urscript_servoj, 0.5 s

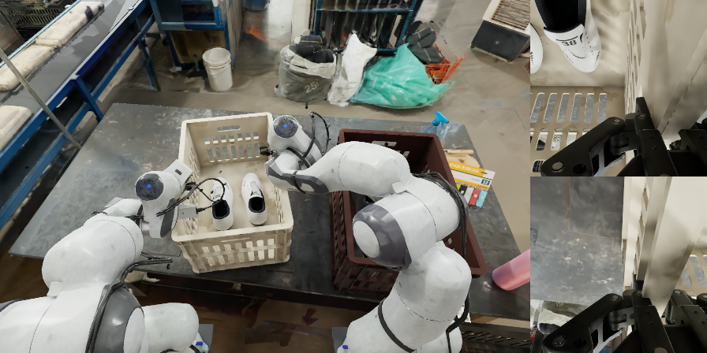R joints 8 15 17 -113 -28 154 37, 648 -9 274, 49 7 -87, -15 99 0, 14. L joints 9 -25 -6 -164 8 174 -15, 480 334 270, 57 8 -82, -15 99 0, 14. Camera -113 -7 1112, 61 3 -79, 2 -100 -2
servoj([0.1446, 0.2597, 0.3027, -1.9791, -0.4901, 2.6885, 0.6480]) # right
rq_move(213) # right
servoj([0.1508, -0.4412, -0.0989, -2.8576, 0.1481, 3.0321, -0.2550]) # left
rq_move(214) # left

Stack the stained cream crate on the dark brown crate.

servoj([0.1403, 0.2553, 0.3096, -1.9788, -0.4760, 2.6776, 0.6395]) # right
rq_move(255) # right
servoj([0.1476, -0.4500, -0.0986, -2.8588, 0.1463, 3.0243, -0.2556]) # left
rq_move(254) # left
